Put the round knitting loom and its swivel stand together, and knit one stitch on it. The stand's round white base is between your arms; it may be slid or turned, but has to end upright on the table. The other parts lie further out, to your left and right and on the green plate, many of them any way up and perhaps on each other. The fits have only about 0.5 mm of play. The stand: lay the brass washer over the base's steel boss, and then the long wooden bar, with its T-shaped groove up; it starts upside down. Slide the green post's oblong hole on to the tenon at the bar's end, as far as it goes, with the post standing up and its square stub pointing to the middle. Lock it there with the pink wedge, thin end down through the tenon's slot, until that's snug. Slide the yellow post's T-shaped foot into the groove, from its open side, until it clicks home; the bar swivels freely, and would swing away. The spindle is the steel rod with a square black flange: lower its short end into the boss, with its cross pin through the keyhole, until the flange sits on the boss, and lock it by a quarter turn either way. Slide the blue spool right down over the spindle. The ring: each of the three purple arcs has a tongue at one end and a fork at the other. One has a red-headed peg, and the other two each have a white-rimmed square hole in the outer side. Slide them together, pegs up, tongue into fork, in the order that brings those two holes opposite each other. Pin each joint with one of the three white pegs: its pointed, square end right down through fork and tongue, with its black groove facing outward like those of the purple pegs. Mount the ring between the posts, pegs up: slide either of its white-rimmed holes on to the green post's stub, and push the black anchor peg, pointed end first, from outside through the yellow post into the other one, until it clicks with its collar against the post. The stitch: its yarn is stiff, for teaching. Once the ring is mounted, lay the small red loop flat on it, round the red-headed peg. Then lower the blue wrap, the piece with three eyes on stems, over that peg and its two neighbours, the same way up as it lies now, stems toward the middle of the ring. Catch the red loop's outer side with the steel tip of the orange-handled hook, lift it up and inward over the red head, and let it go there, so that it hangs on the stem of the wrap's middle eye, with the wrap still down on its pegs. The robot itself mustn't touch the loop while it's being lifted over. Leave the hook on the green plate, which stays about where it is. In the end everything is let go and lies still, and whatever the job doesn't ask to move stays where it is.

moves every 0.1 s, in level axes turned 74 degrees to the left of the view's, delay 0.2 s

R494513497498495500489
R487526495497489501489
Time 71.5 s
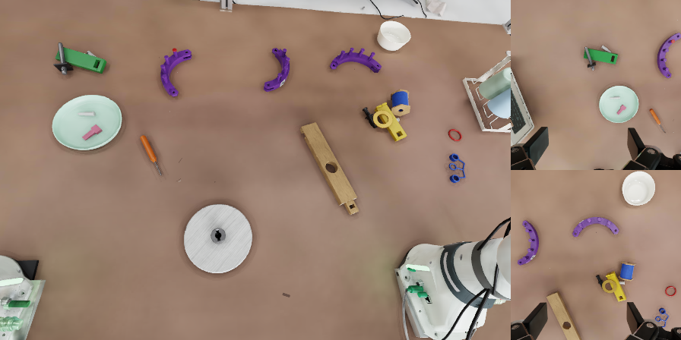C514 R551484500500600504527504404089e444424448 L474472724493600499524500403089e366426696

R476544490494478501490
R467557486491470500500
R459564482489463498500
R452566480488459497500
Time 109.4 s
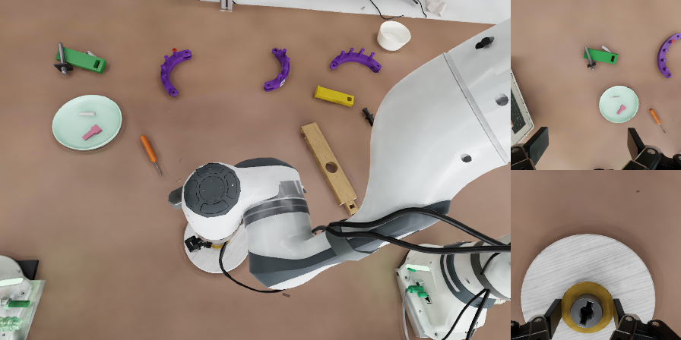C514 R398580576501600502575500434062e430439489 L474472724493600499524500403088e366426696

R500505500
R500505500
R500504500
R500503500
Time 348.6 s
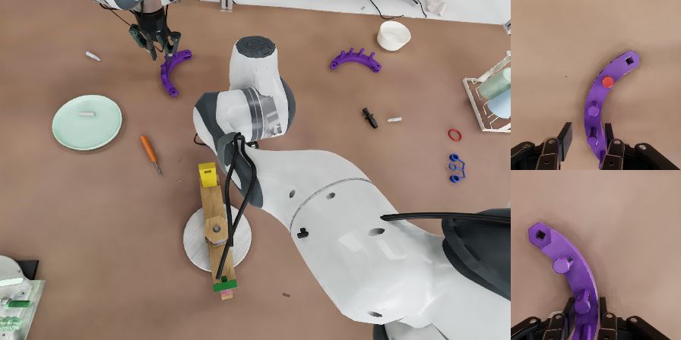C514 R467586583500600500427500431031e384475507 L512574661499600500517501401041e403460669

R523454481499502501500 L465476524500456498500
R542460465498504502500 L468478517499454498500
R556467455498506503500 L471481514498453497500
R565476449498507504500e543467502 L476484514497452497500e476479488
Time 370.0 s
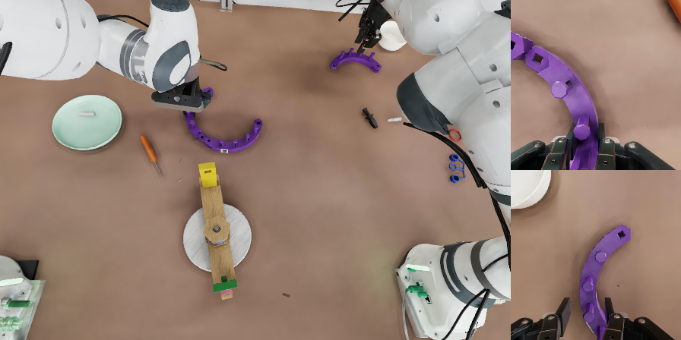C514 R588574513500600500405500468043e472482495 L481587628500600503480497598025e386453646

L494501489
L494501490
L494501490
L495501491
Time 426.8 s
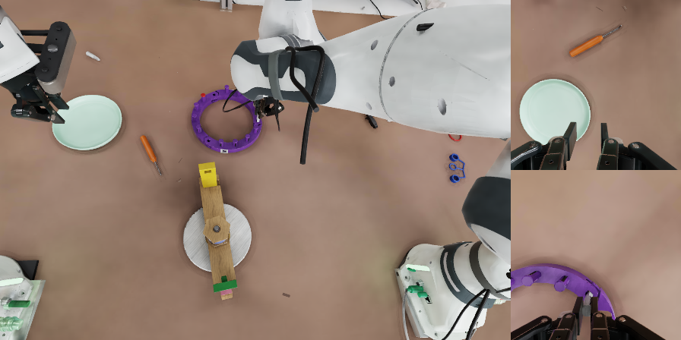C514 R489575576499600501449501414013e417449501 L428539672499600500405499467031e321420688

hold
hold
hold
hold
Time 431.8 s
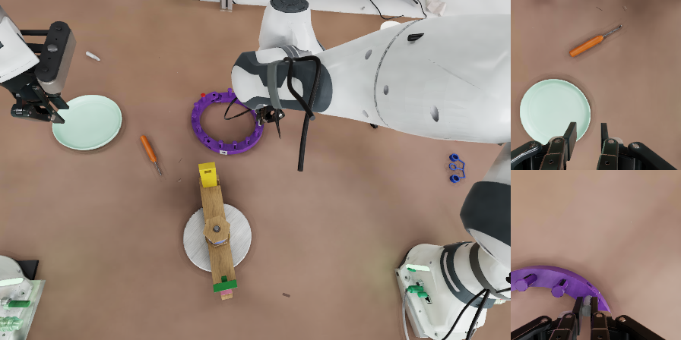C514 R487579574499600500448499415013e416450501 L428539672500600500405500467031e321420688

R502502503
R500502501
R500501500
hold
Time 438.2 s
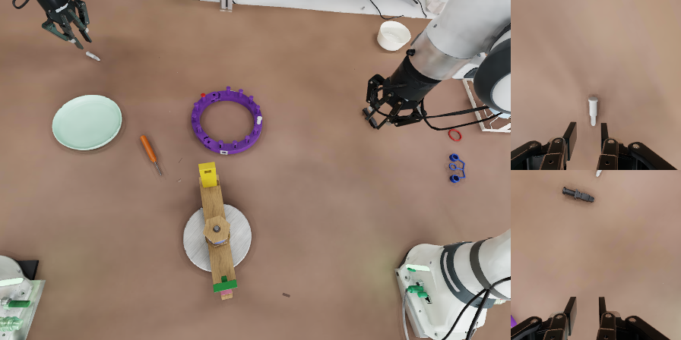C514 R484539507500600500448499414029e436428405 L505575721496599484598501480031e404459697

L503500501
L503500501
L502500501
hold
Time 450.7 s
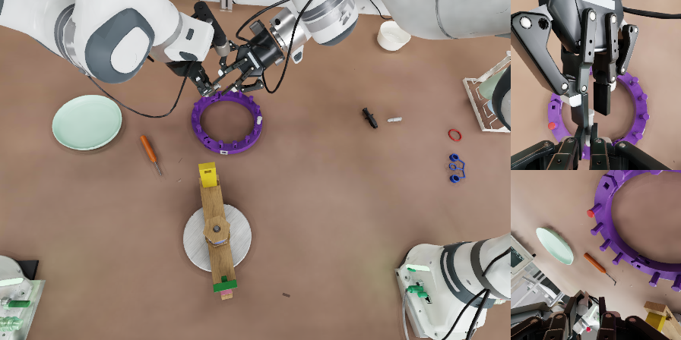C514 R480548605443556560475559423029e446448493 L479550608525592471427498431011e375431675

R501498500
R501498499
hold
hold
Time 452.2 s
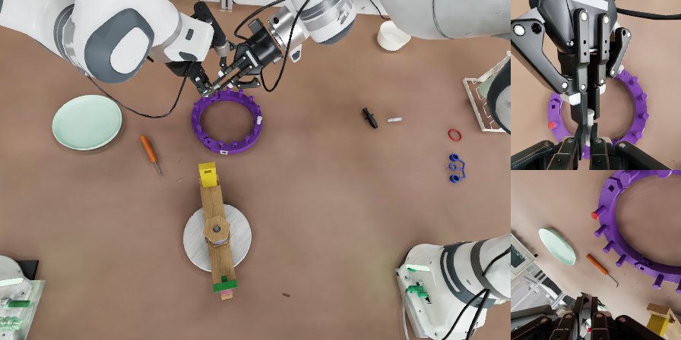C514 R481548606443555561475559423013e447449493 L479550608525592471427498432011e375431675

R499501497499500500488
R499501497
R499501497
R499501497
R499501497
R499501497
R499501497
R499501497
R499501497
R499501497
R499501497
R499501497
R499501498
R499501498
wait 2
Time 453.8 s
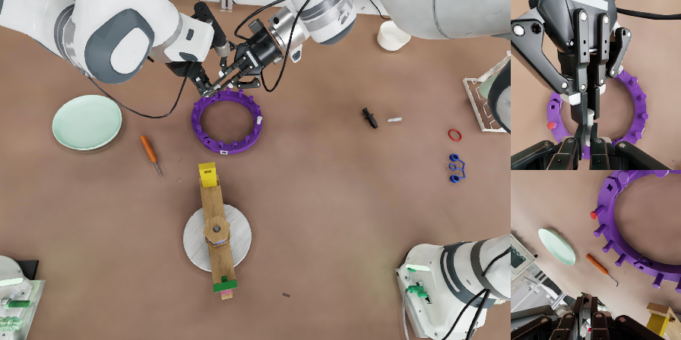C514 R481547606443555561475559423013e447449493 L478550607525592471427498432011e375431675

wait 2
L502500501500499500520
L502500501500499500520
L502500501500499500520
R500498502 L500501500500500500511
R501495505 L498501498
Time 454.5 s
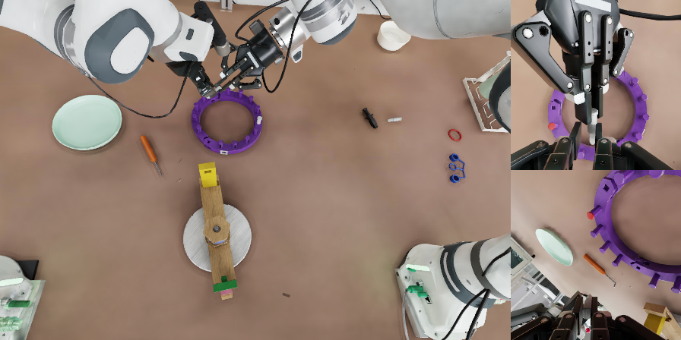C514 R481548605443556560476558422013e447449493 L479550607525592471427498431020e375431675

R502493506 L497501497
R502493506 L497501497
R502494506 L497501497
R501494506 L497501497
R501495506 L498501497
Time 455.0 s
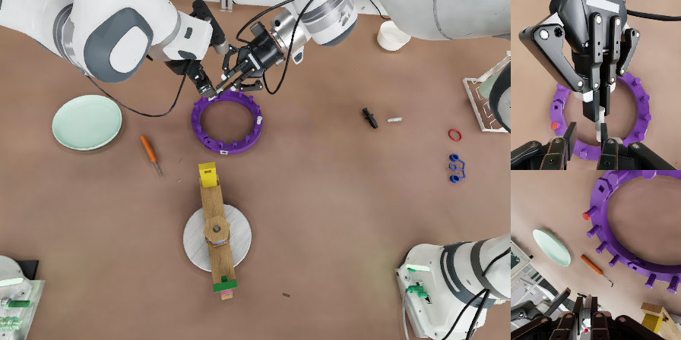C514 R481549604443557559476557422013e447448493 L480550608526592471428499431031e375431675

R501496506 L498501498
R501499505 L495487503
R502502503 L491474508
R510497493 L501461515501500501500
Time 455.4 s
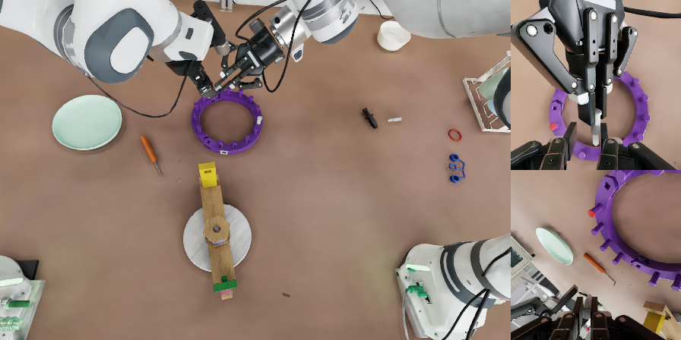C514 R481547605443556560476558422013e446448492 L479550608526592471427499431031e375431675

R518490484 L511451522502500502500
R515489481495508497490 L534455530504500503500
R508489480489515493490 L555463535506501505500
R493493483482523489490 L557478551510501508500
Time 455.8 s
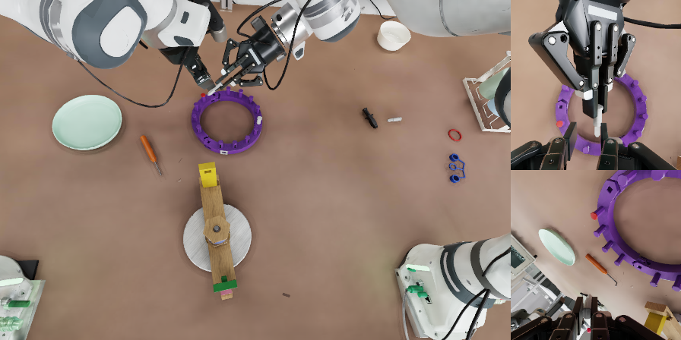C514 R483546604444556561475559423013e445447492 L481541610525592471428498431031e372429676

R477498485477527486490 L553492564513502510500
R466501487474528486490 L522506570514502511500
R464504488473529488490 L493513571513502510500
R468509489472529490490 L462514565512501509500
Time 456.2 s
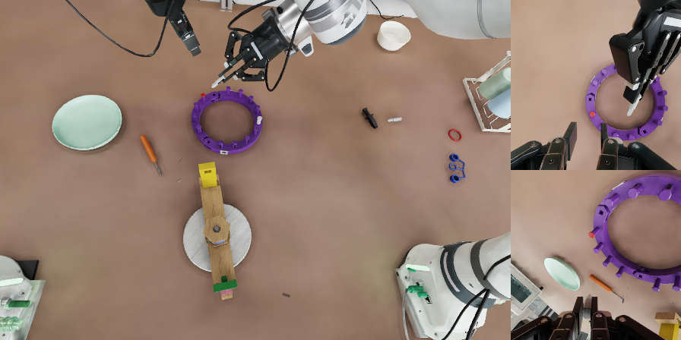C514 R485544604466571562462550422013e437440488 L493532625518596479428498430031e374430679

R476513490474527492490 L442510561511502507500
R487512492480521494490 L448503545509502504500
R489516495479522495490 L438498545509502503500
R490522498476525496490 L430496548509501503500
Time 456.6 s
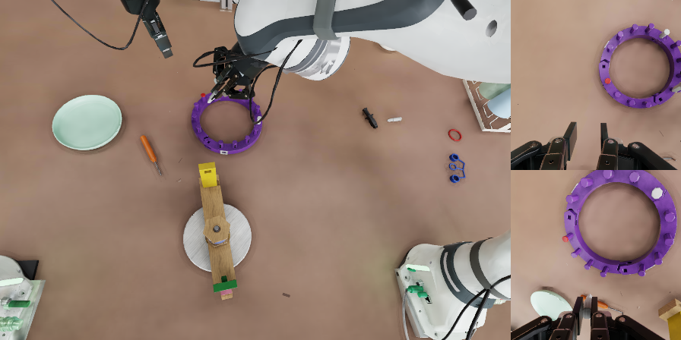C514 R473545604488588546443532424013e423435485 L487538641508599486428496430031e373429681

R485533501472528497490 L420497552509501503500
R481540508471529498490e474541545 L413498556509501503500
R485549512474525497490e480550550 L409497555508501502500
R492556512476522497490 L407497554507501502500
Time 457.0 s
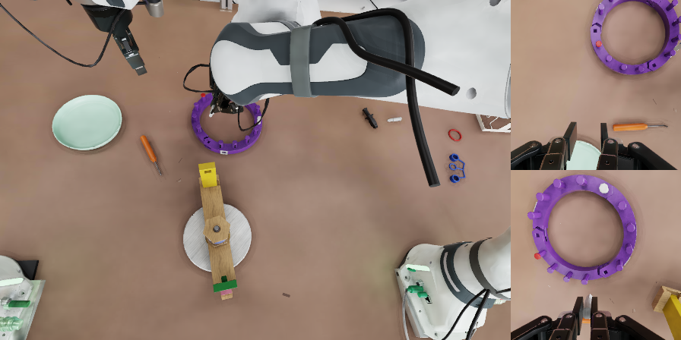C514 R465550602496597526424514436013e416437488 L469539651503600492428497430031e360424683

R503554509483514497490 L413496548506501501500
R510548506489507496490 L419495543505501500500
R513531503494503497490 L432494536504501500500
R511516501497501498490 L441493530503501500500
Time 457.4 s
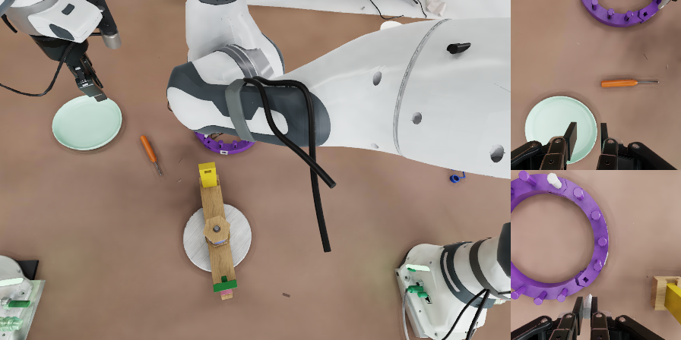C514 R458564604499600506413502452013e411448499 L445540663500600497428498430031e341420685

R507505501 L461493522
R505500502 L477494516
R504500501 L488495511
R504501501 L493496509
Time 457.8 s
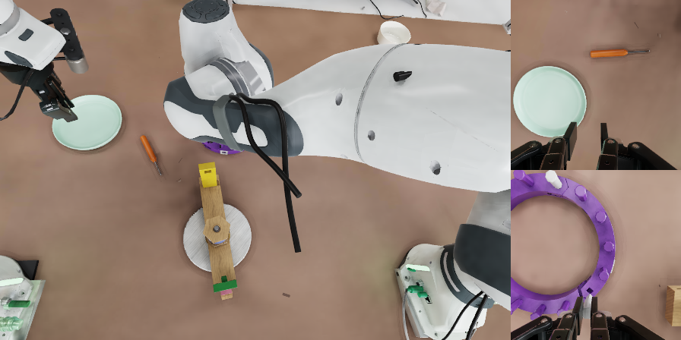C514 R460570604501600503412502453013e410453503 L431540669499600500428499430031e325420686

R503502500 L495496508
R502502499 L496496508
R502502499 L496496507
R501502499 L496496506
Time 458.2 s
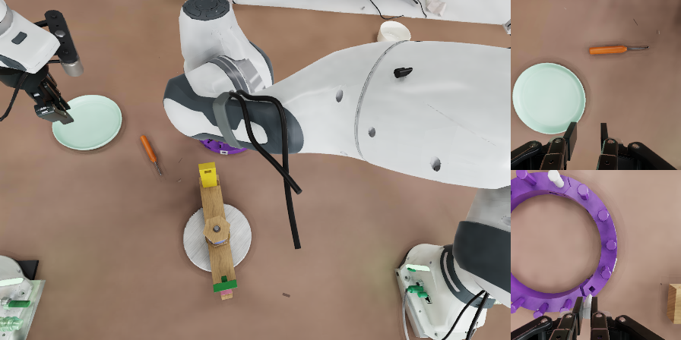C514 R461569605501600504412503453013e411453503 L429540670499600500428499431031e322420686

R501502499 L497497504
R501502500 L498498503
L499499502
hold
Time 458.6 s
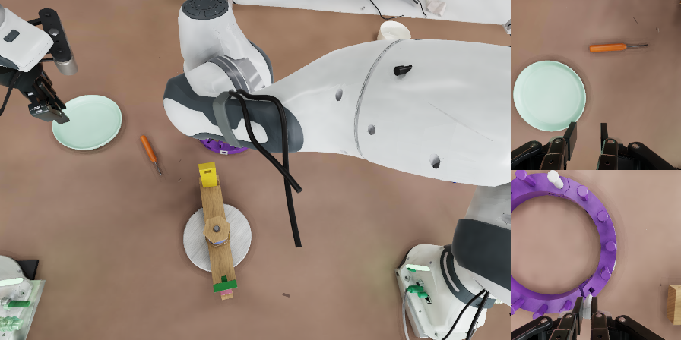C514 R461569605501600503412502453013e411454503 L428539672499600499428499431031e321420686

hold
L502501501
hold
hold
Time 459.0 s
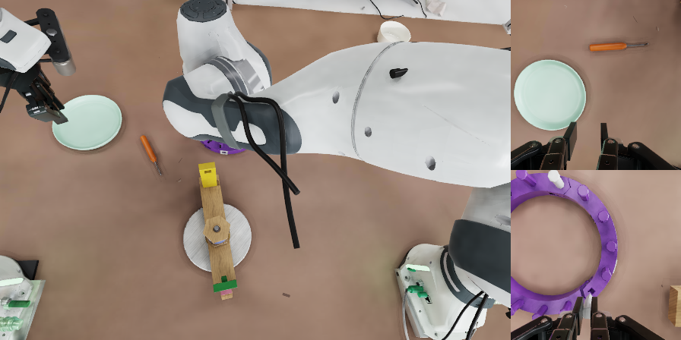C514 R461570605501600502412502453013e411454504 L427538672500600500428500431031e320421686

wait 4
R500501499
R500504499500500501490
R500505499
R499506499
R498506500
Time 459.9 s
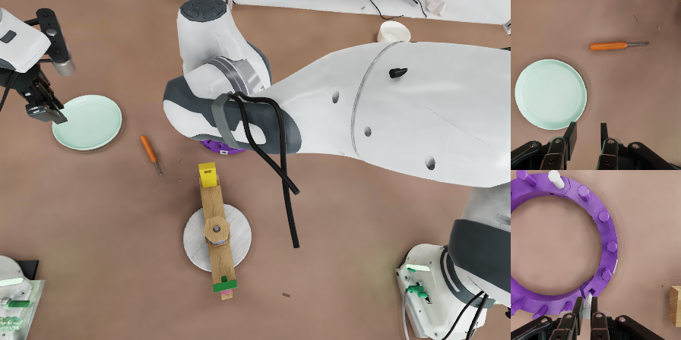C514 R461570605501600502412502453013e411454504 L427538672500600500427500431031e320421686

R498506501
R497506502
R497506502
R497506503
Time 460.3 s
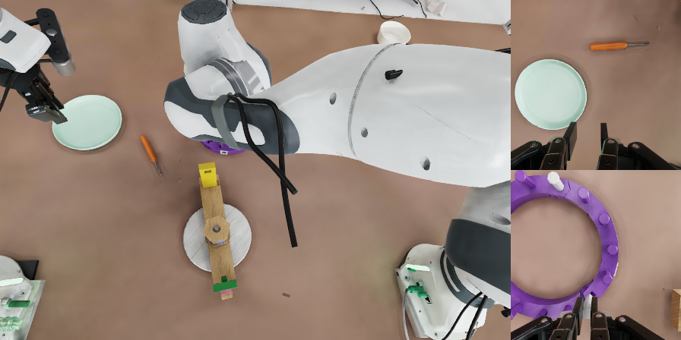C514 R462571604502600501412502453013e411455504 L427538672500600500427500431031e320421686

R498505503
R498505503
R498506504
R498506504
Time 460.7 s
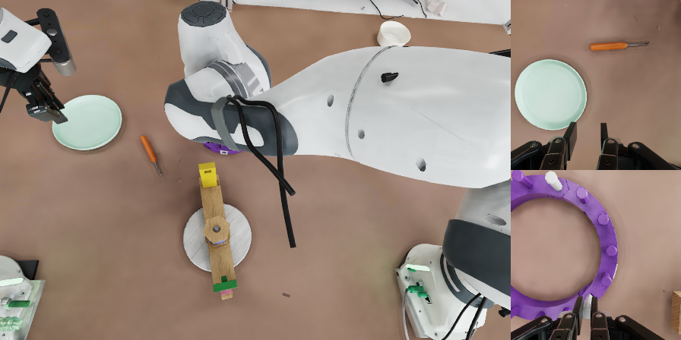C514 R461572604502600501412502453013e411455504 L428539672500600500427500431031e320420686

R498506504
R498506505
R498505505503499501490
R498504506503499501490
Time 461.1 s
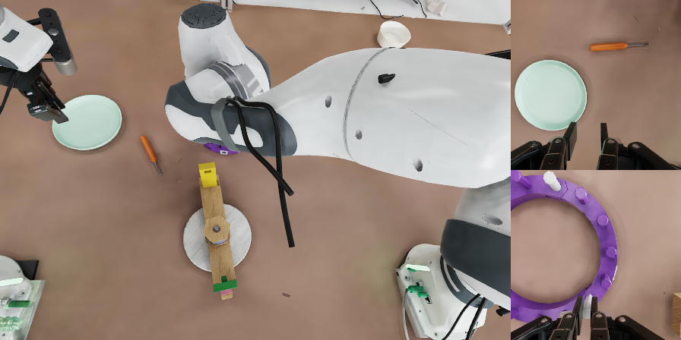C514 R461573603501600500412501453013e411455505 L428539672499600500427500431031e321420686

R498504505503499501490
R498504505503499501490
R498504505503499501490
R498504505
R497504503
R497504502
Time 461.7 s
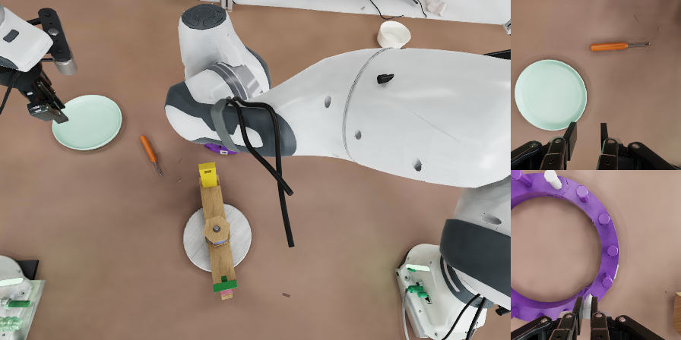C514 R462573604502600501412502453013e411456505 L428539672499600500428500431031e321420686

R498504500
hold
R501497499
R501497499
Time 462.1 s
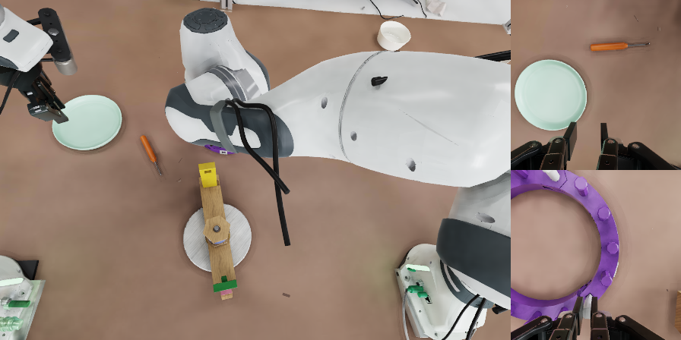C514 R461575605501600503412502452013e412456505 L428539672499600500428500431031e321420686

R500497499
R500497499
R500497499
R500497499
R500497499
R500497499
R500497499
R499498499
R499498499
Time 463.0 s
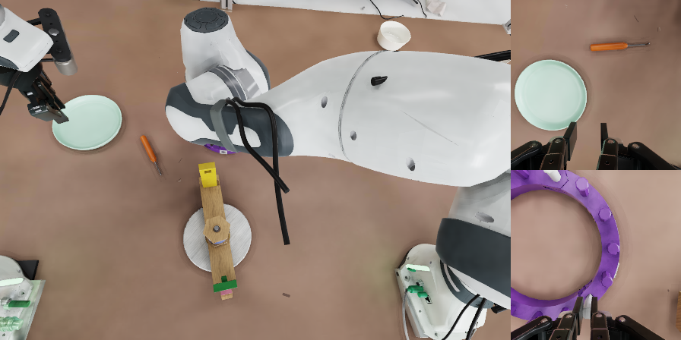C514 R461575605501600503412502452013e412456505 L428539672499600500428500431031e321420686

R498498499
R498498498
R498499498
R499500498
R499500497
R500501497
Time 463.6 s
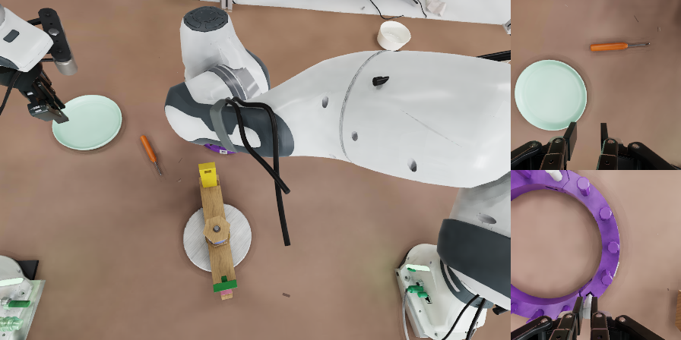C514 R461574605501600503412502452013e412456505 L428539672499600500428500431031e321420686

R500500498
R500500500500502500490
R501499501
R501499502
R501499502
R501500503500503500490
R500500503
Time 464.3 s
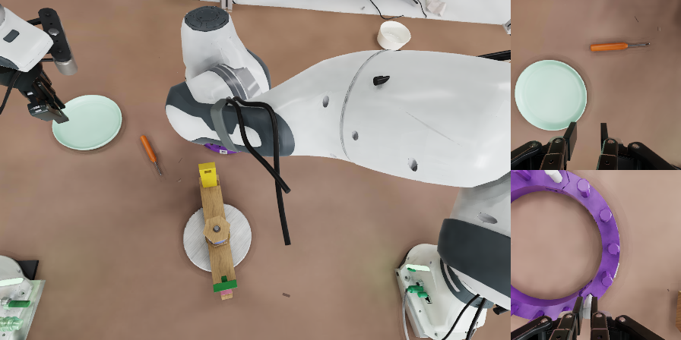C514 R461574605501600503412502453013e412456505 L428539672499600500428500431031e321420686

R500500503
R500500503
R500500503
R500500503
R500500503
R500500503
R500500503
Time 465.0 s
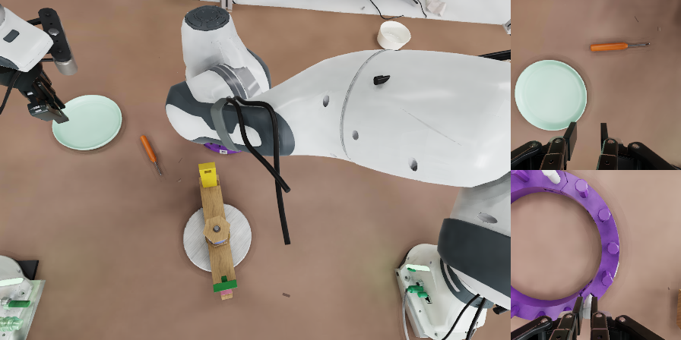C514 R462574605501600503411502454013e412456505 L428539672499600500428500431031e321420686

R501501502
hold
R501502501
R501502501
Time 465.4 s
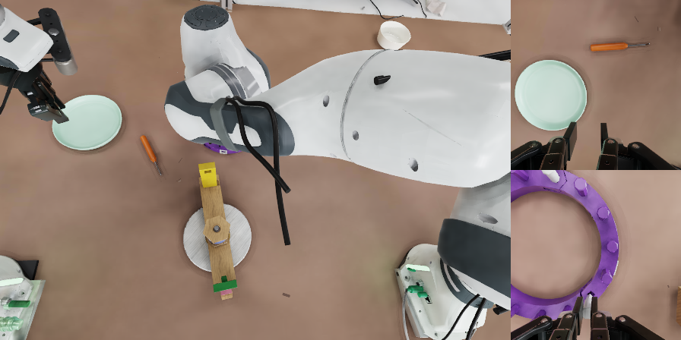C514 R461574606501600504411502455013e412456505 L428539672499600500428500431031e321420686

R502502501
R502502500
R502502499
R502502499
R502501499
R502500499
R502500499
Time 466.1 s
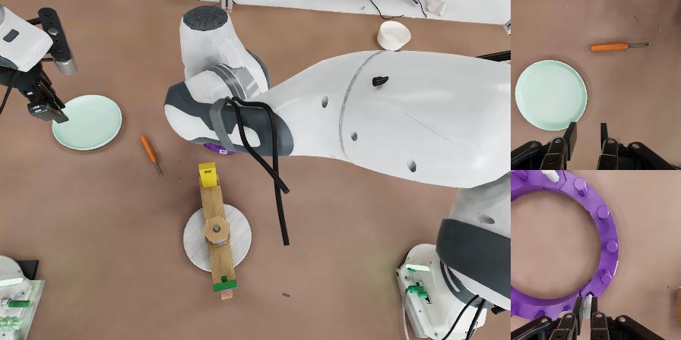C514 R461574605501600503411502455013e412456505 L428539672500600500428500431031e321420686

R502500499
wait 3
R500502499500501500490
R499503499
R499504499
R499505499
R499505500
R499506500
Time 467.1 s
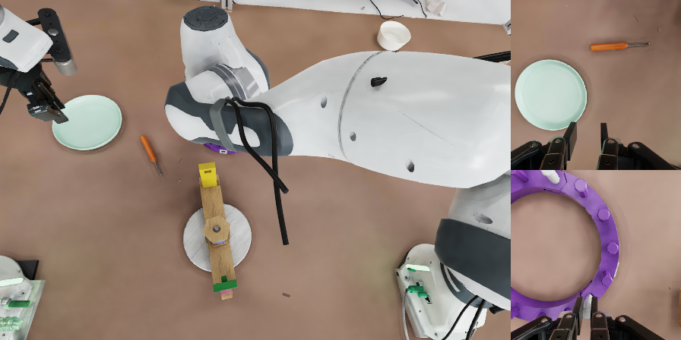C514 R462575605501600503411502455013e412456505 L428539672500600500428500431031e321420686

R499506500
R498507501
R498507501
R498507502
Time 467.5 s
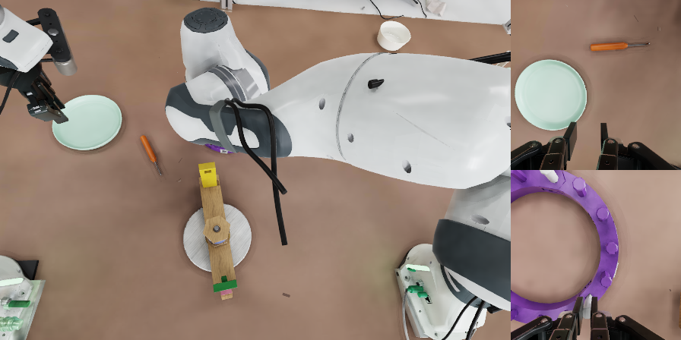C514 R462576605501600502411502455013e411457506 L428539672500600500428500431031e321420686

R498507502
R498507503
R498507503
R498507503
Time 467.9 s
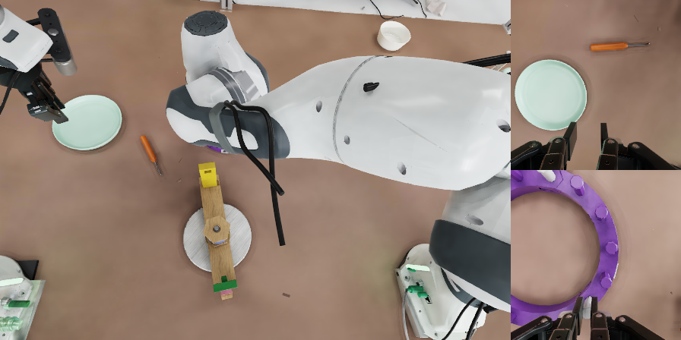C514 R462577604501600502411502455013e411458506 L428539672500600500428500431031e321420686

R498506504
R498504504
R498503504
R498502504
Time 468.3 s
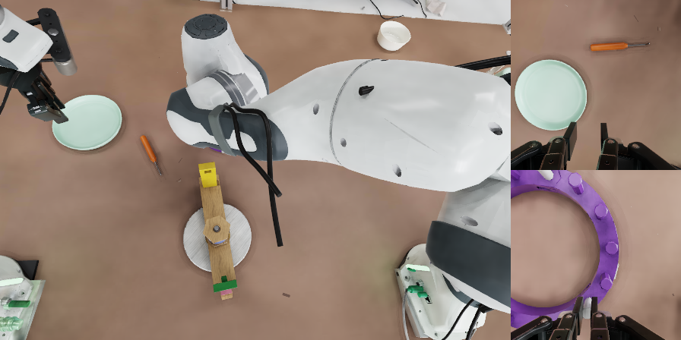C514 R462578604501600501411502455013e411458506 L428539672500600500428500431031e321420686

R498502504
R498502504
R499501503
R499501502
hold
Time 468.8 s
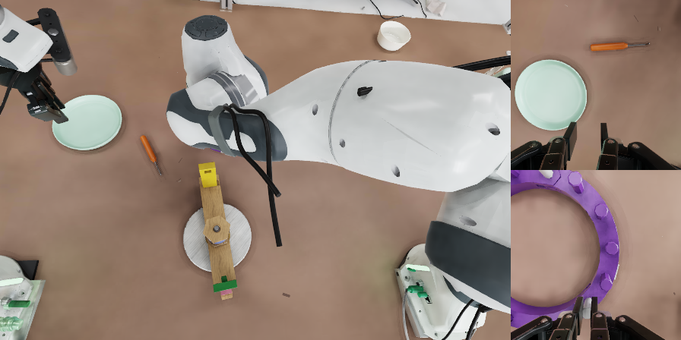C514 R462578605501600502410502456013e411458506 L428539672500600500428500431031e321420686

hold
R498501500
R498501499
R498501499
R498501499
R498501499
R498501499
R498501499
R498501499500500500516
R498501499500500500516
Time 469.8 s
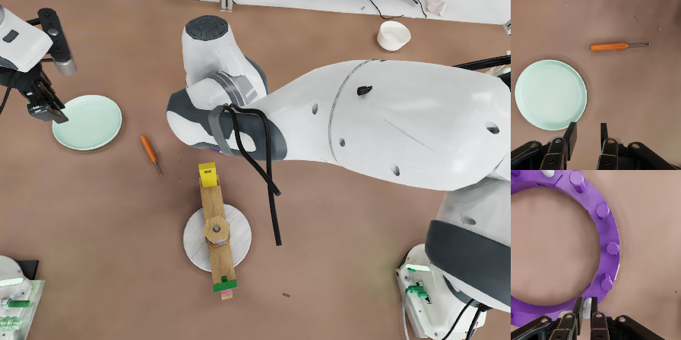C514 R462578605501600503410503456013e411458506 L428539672500600500428500431031e321420686

R498501499500500500516
R500501498500500500508
R503499497
R504498497
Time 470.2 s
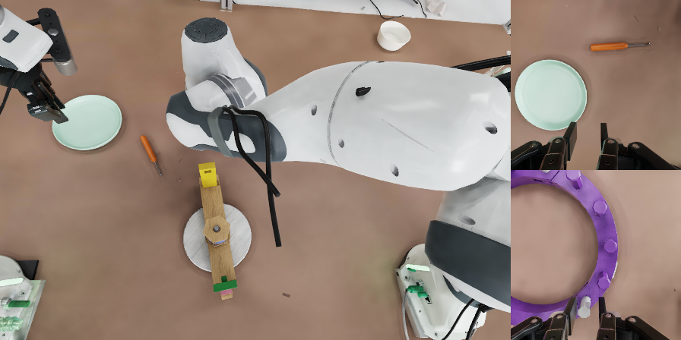C514 R461579606501600504410502455029e412458507 L428539672500600500428500431031e321420686

R503497497
R502497497
R501497498
R500498498
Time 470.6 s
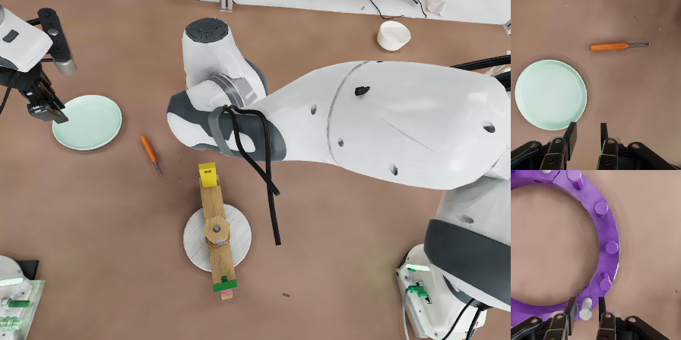C514 R461579606501600504410502456029e412459507 L428539672500600500428500431031e321420686

R499498498
R498482498
R498467497
R504457481
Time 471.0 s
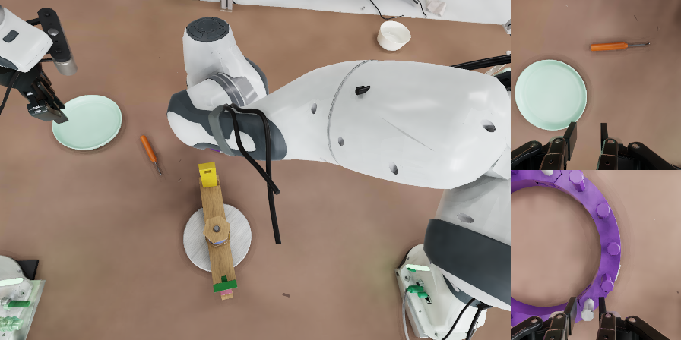C514 R462579606501600504410503456029e412458506 L428539672500600500428500431031e321420686

R511453463
R522460439498499502500
R529469421498498503500
R532477411499497503500
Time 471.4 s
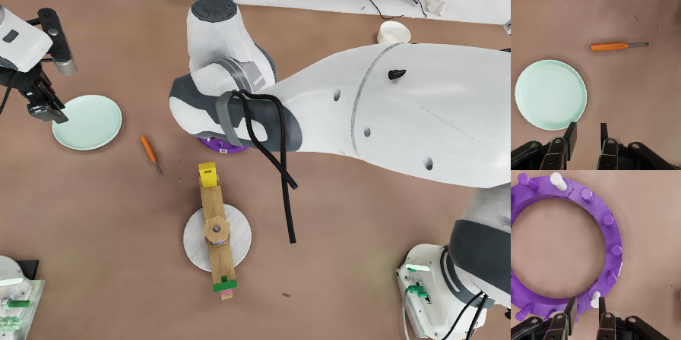C514 R464570605502600506410505457029e411454504 L428539672500600500428500431031e321420686

R533482409501497502500
R531485410501496502500
R529487412502496502500
R529488415502496502500e530461438
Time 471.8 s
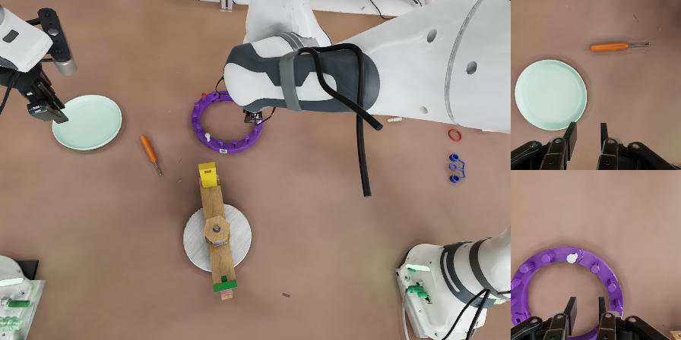C514 R479563579500600505409502459029e416439490 L428539672500600500428500431031e321420686

R530488418503496502500e532465437
R531489420503496502500
R533488421504496502500
R535489423505496501500
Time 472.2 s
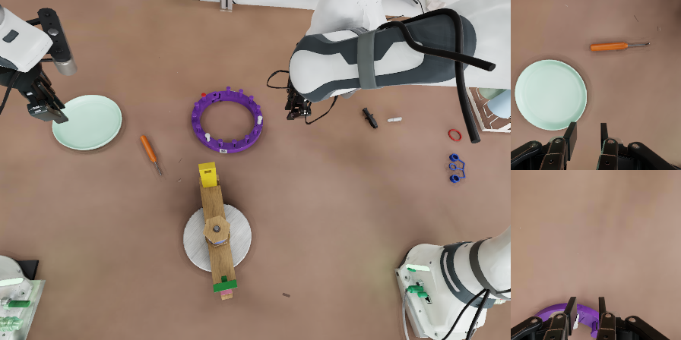C514 R490562553499600505409501459029e423429476 L428539672500600500428500431031e321420686

R536490424505496501500
R536492426505496501500
R538494427505496501500
R540495428505496501500
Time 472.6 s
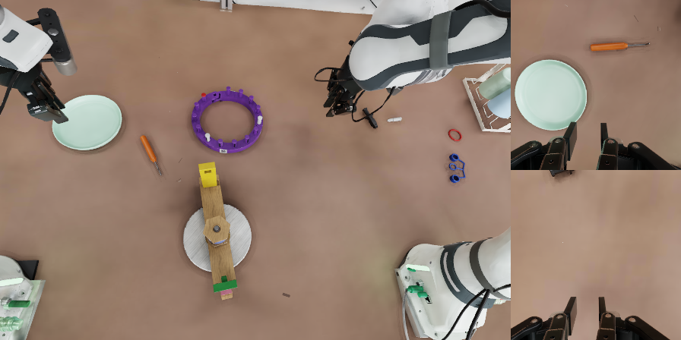C514 R502562527497600507409500458029e430424462 L428539672500600500428500431031e321420686

R542497428504496500500
R543499428504496499500
R544501429504497500500
R544505430504498500500
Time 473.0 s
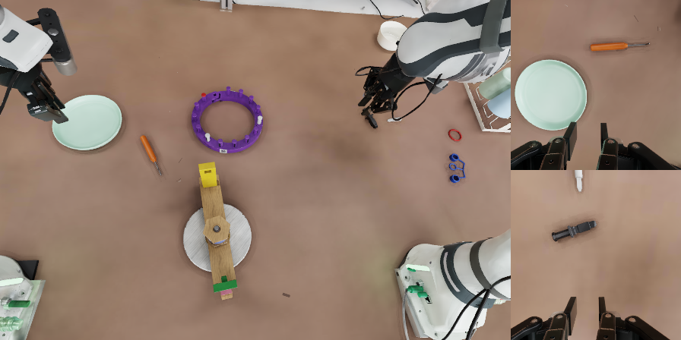C514 R514563502495599510410499457029e435422453 L428539672500600500428500431031e321420686

R546509428502498500500e521511523
R546514432e527516533
R545517439498497500500
R534523464497497501500
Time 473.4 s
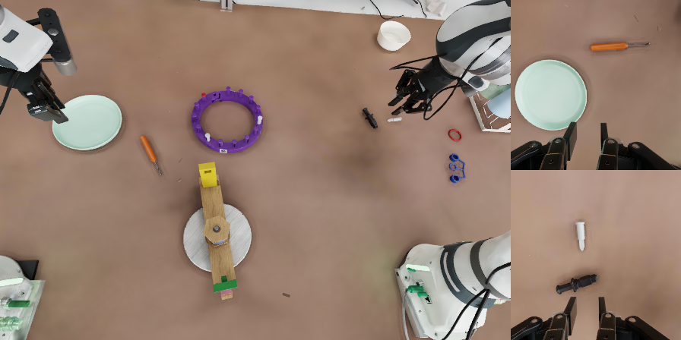C514 R524565479495598517410502457029e439423452 L428539672500600500428500431031e321420686

R524528485497497501500
R516523500496497501500
R513515505497496501500
R513506505498496500500
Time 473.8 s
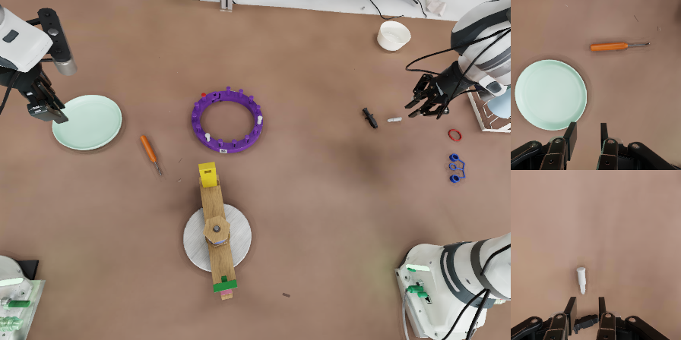C514 R530571466494598517409502458029e445427459 L428539672500600500428500431031e321420686

R515500504500497499500
R514497503
R513496503
R511497502
